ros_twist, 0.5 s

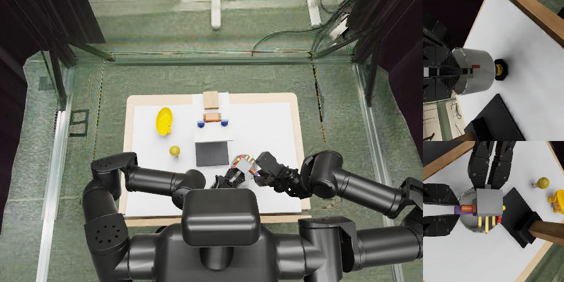R 275 -177 167, 27 32 -91, 76 -65 0, 16. L 285 -99 170, 55 -45 -71, 64 77 1, 12. Camera 3 16 1334, 34 -1 -94, -2 -100 1

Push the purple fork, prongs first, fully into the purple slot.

right_twist: {linear: {x: -0.003, y: -0.004, z: -0.001}, angular: {x: 0.00, y: 0.00, z: 0.00}}
right_gripper: {position: 0.000}
left_twist: {linear: {x: 0.001, y: 0.001, z: 0.000}, angular: {x: 0.00, y: 0.00, z: 0.00}}
left_gripper: {position: 0.000}
